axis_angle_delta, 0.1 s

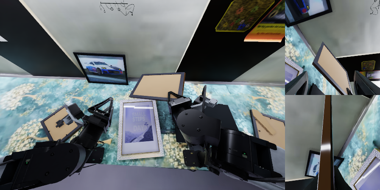R 238 -111 239, 93 17 -32, -26 -31 -91, 11. L 185 130 248, 95 -28 -16, 8 -27 96, 64. Camera 64 1 553, 48 2 -88, 2 -100 -1

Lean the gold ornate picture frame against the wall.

right position: -0.5 3.5 3.2; rotation: 0.88 -0.47 0.02 16.1; gripper: 0.0
left position: -1.0 -1.1 0.5; rotation: -0.91 -0.10 0.41 11.5; gripper: 6.5
